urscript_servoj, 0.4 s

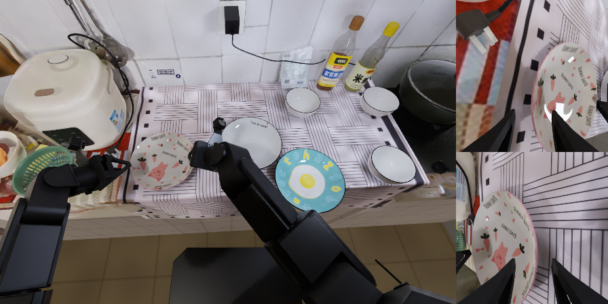R joints -11 -7 38 -86 -41 -32 50, 498 120 47, 38 59 -71, 7 -78 -62, 40. L joints -10 -26 11 97 65 7 -60, 462 327 51, 56 -42 -72, 21 -76 61, 40. Torso joints 20. Base. Camera 219 27 572, 49 0 -87, 0 -100 -1
servoj([-0.1851, -0.1247, 0.6615, -1.4994, -0.7098, -0.5540, 0.8674]) # right
rq_move(152) # right
servoj([-0.1809, -0.4454, 0.1928, 1.6944, 1.1270, 0.1257, -1.0504]) # left
rq_move(153) # left
set_torso([0.020])
set_base([0.000, 0.000, 0.0000])

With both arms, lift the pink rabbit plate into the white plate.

servoj([-0.2278, -0.1173, 0.7089, -1.4507, -0.7861, -0.5732, 0.8029]) # right
rq_move(178) # right
servoj([-0.1567, -0.4356, 0.1707, 1.6609, 1.1171, 0.1172, -1.0311]) # left
rq_move(177) # left
